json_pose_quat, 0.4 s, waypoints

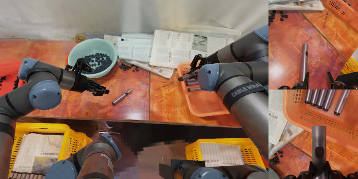R 438 -245 206, 16 38 -91, -85 -42 -32, 23. L 363 162 167, 17 -62 -76, -68 -63 36, 32. Camera 74 -2 750, 46 4 -89, 5 -100 -2
{"right": {"position": [0.438, -0.245, 0.206], "rotation": [0.209, -0.841, 0.497, 0.029], "gripper": 0.023}, "left": {"position": [0.363, 0.162, 0.167], "rotation": [0.280, 0.882, -0.324, 0.199], "gripper": 0.032}}

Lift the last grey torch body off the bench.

{"right": {"position": [0.429, -0.369, 0.131], "rotation": [-0.014, -0.759, 0.651, -0.020], "gripper": 0.000}, "left": {"position": [0.313, 0.191, 0.116], "rotation": [0.093, 0.889, -0.393, 0.216]}}
